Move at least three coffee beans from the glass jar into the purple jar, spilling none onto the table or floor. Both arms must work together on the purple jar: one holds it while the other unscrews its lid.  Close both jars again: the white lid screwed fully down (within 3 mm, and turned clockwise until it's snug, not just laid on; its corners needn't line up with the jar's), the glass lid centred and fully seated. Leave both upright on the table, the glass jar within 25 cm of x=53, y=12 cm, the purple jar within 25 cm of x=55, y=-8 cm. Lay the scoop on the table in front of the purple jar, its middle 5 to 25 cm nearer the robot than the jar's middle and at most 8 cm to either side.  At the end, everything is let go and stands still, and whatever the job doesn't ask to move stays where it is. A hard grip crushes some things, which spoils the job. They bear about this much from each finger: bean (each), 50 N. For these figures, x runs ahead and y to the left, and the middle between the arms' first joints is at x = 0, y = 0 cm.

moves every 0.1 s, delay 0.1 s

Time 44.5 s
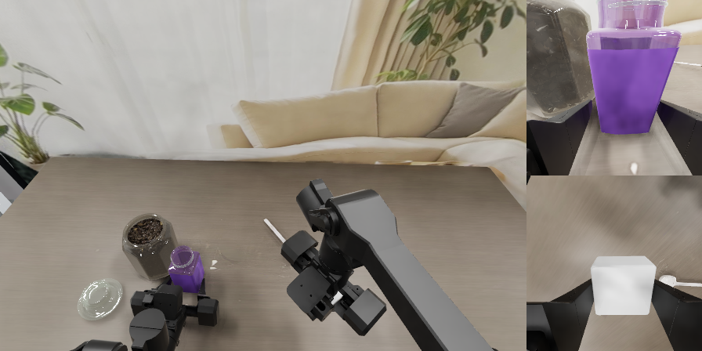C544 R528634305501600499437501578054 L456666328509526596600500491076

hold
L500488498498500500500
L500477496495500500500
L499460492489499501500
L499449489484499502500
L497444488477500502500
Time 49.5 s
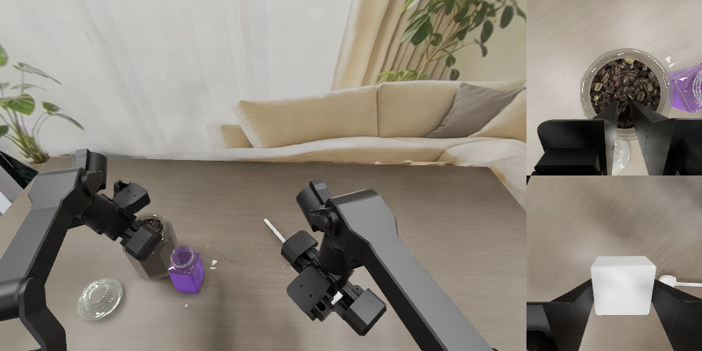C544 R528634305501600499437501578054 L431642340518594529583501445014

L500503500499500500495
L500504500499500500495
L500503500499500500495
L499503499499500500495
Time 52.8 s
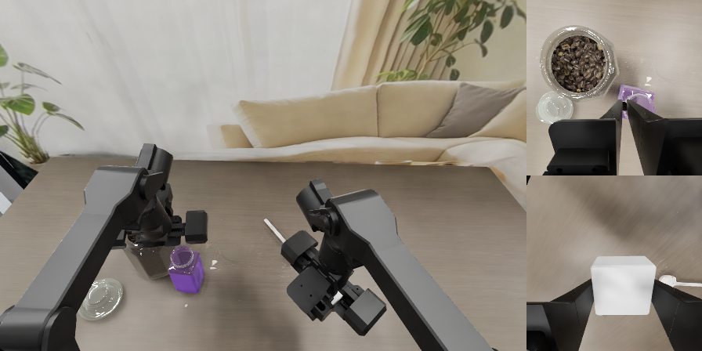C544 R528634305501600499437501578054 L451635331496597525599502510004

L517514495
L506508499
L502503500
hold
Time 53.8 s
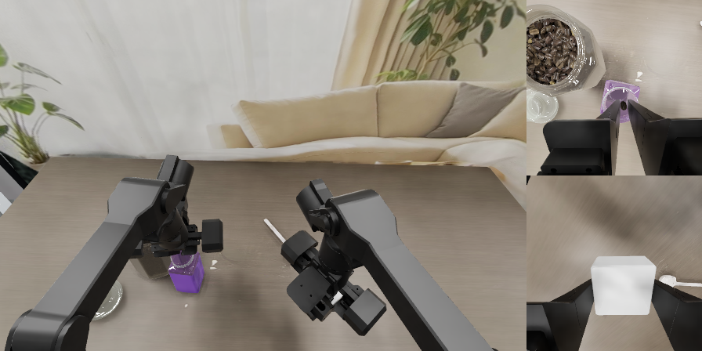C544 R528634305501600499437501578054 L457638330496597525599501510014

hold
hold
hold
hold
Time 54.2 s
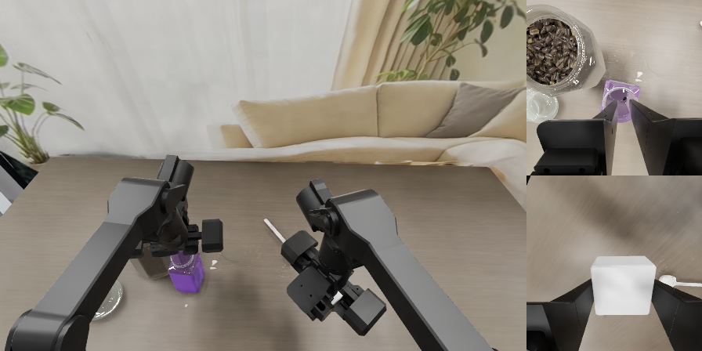C544 R528634305501600499437501578054 L457638330496597525599501510014

hold
L497492500
L494483501
L476486507
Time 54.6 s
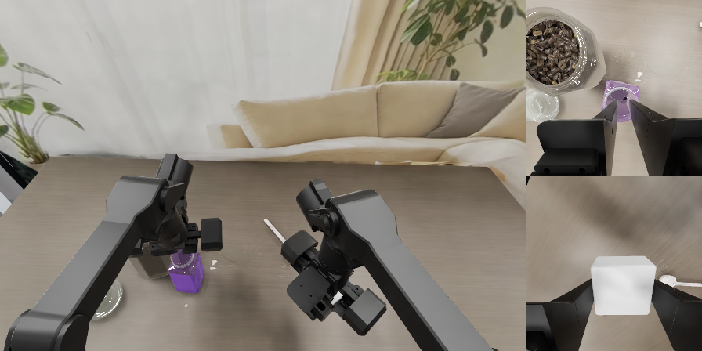C544 R528634305501600499437501578054 L457636330496597525599501511014

L460495512501499501500
L453500514
L455499513
L466499510501500500500
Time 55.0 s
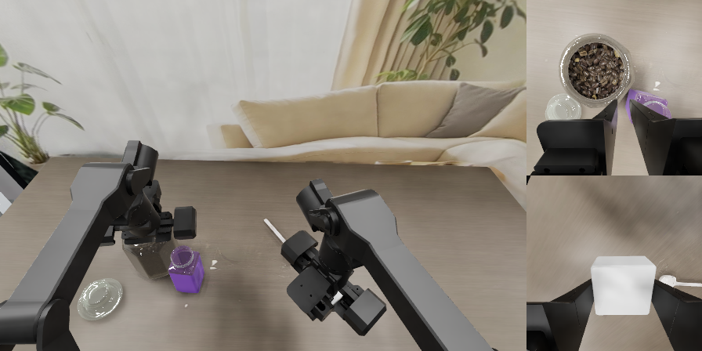C544 R528634305501600499437501578054 L442634335495596526599502512014

L477500507
L491500504
L497500501
hold
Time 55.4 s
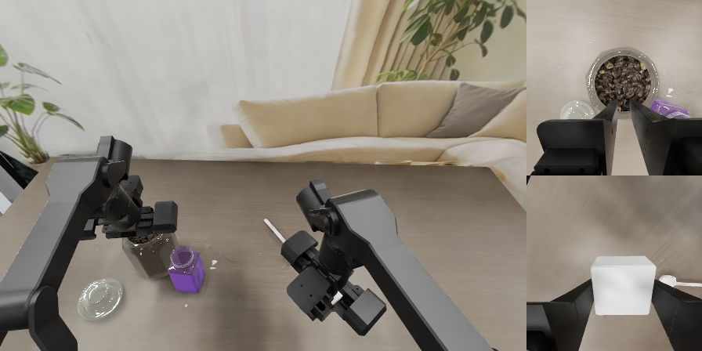C544 R528634305501600499437501578054 L434634337496596526599501512014

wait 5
L498504503500505500500
L496509506500510501500
L495512507500513501500
L496513508500513500500
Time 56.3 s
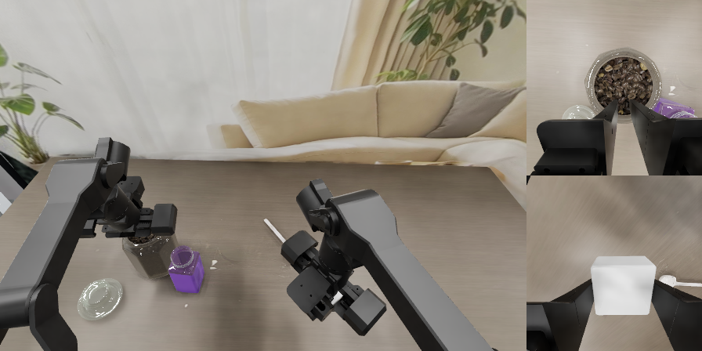C544 R528634305501600499437501578054 L433636339498596527600501503014

L498512505500508500500
L499513502
L500508504
L500502507
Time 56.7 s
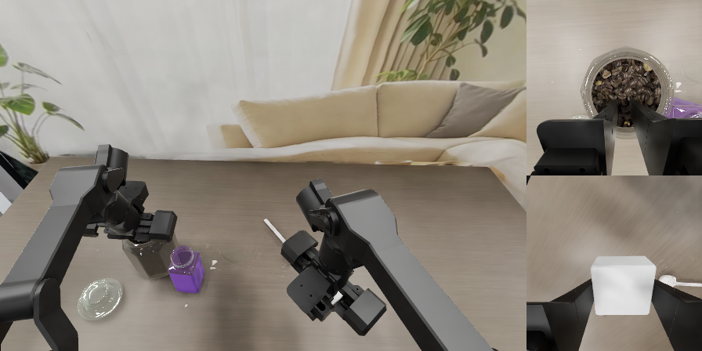C544 R528634305501600499437501578054 L432641340501596527600501493014

L500499508
L501500508
L501503505
L500506502
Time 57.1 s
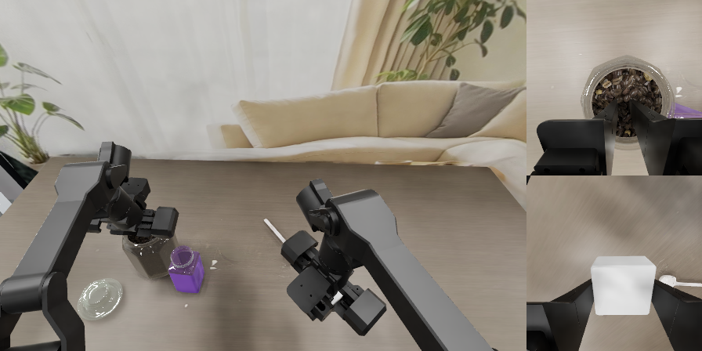C544 R528634305501600499437501578054 L432641343501596527600501493014

L499505500
L499504500
L500503499
L500503499
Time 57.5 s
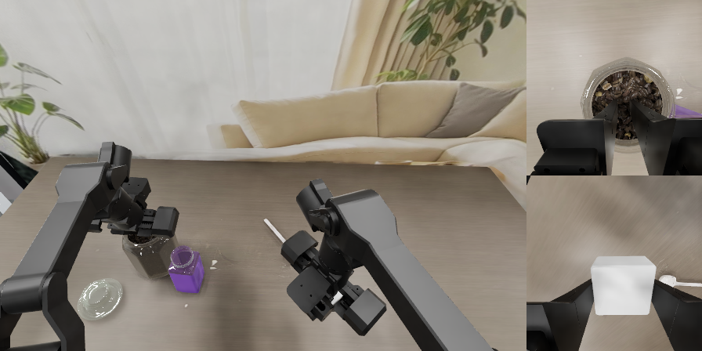C544 R528634305501600499437501578054 L432642343501596528600501493014

L500504500
L500503499
L501503499
L501503499
L501502500
L500503500
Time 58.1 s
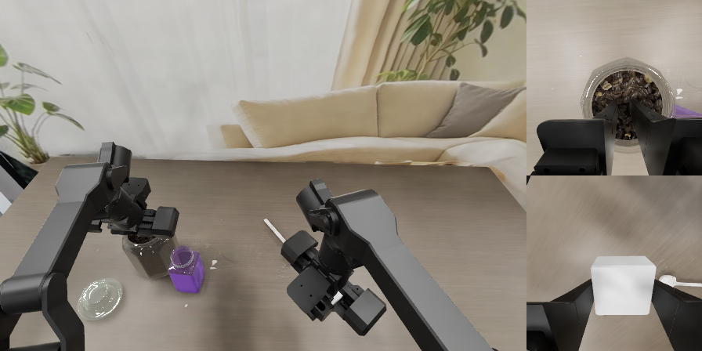C544 R528634305501600499437501578054 L432642343501596528600501494014

L500503500
L500503499
L500503499
L499502500
L500502500
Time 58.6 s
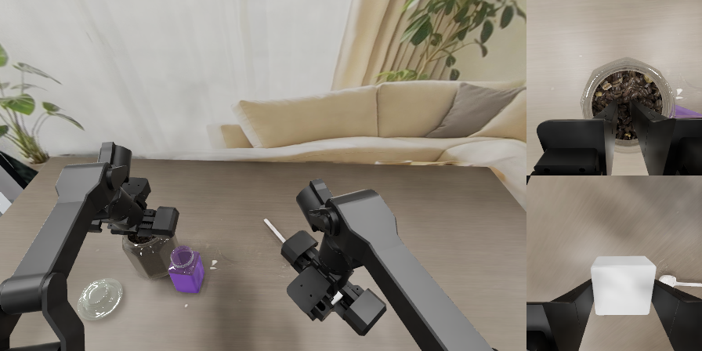C544 R528634305501600499437501578054 L432642343501596528600501494014

L500502500
L501502499
L501502499
L500502500499500500495
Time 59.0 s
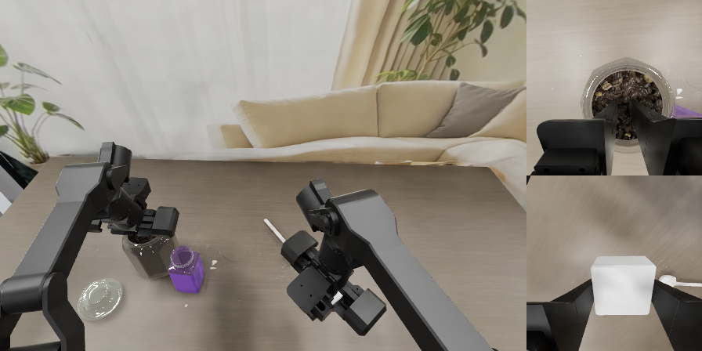C544 R528634305501600499437501578054 L432642343501596528600501494014

L500503500499500500495
L500502500500500500495
L500503499499500500495
L501503499499500500495
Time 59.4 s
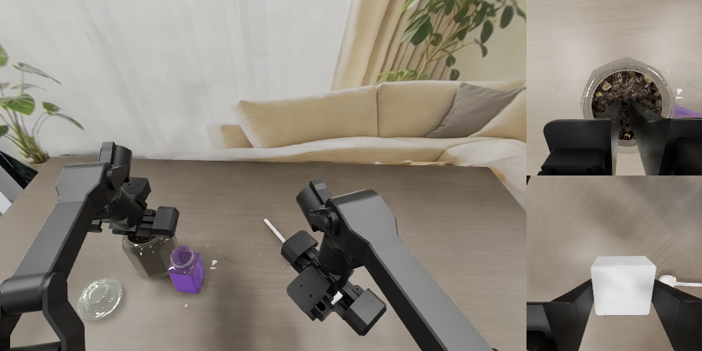C544 R528634305501600499437501578054 L432642344501596528600501494008

L501502500499500500495
L500503499499500500495
L500502500500500500495
L500493499499500499507
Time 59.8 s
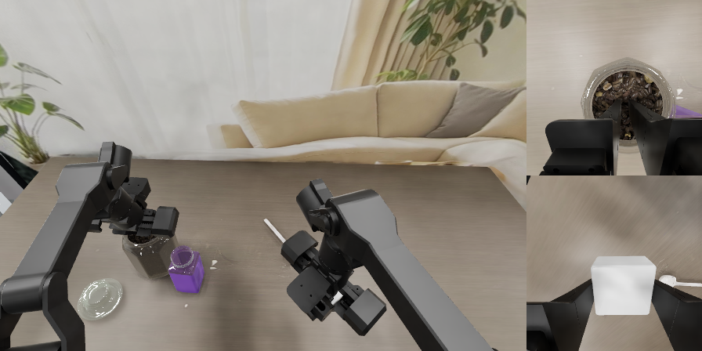C544 R528634305501600499437501578054 L432642344500596528600501494007

L500483499
L503479492500494500500
L505479485501488500500
L506487485501487500500
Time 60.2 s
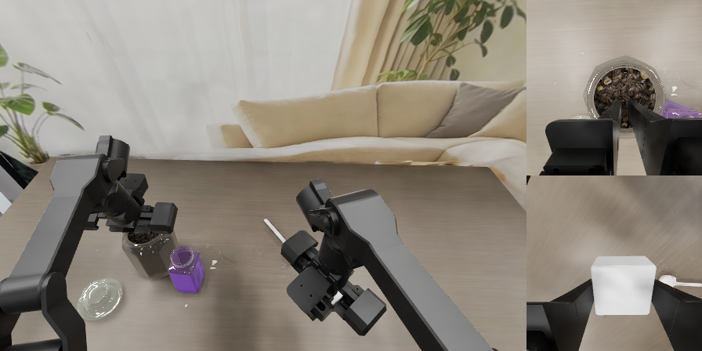C544 R528634305501600499437501578054 L433637341500597526600501499007

L504493488501489500500
L503498494501494500500
L501499498
L500498500
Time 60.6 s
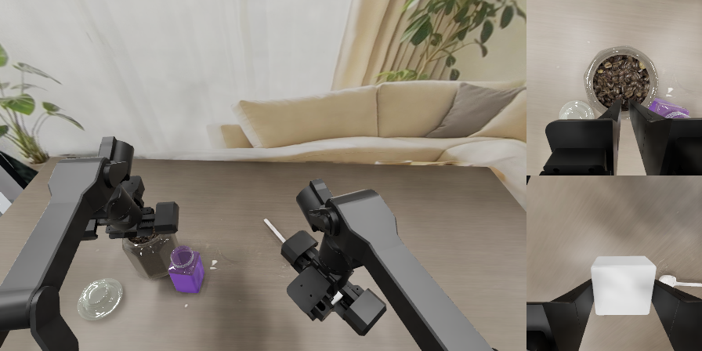C544 R528634305501600499437501578054 L434635337496596526599501512007

L499497500
L500498501
L500497501
hold
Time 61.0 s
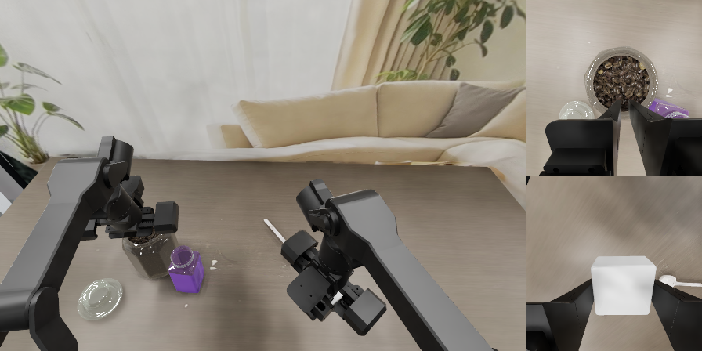C544 R528634305501600499437501578054 L434634338496596527599501512007

hold
L509499497
L518499494
L532501489
L540501486
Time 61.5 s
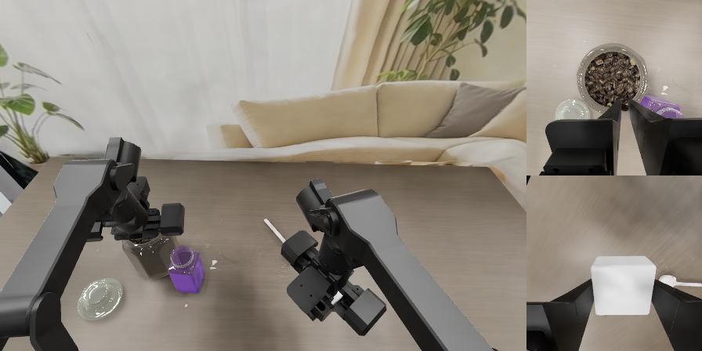C544 R528634305501600499437501578054 L439634336496596527599501511007

L541504486499500499500
L538507487
L526511491
L516514495
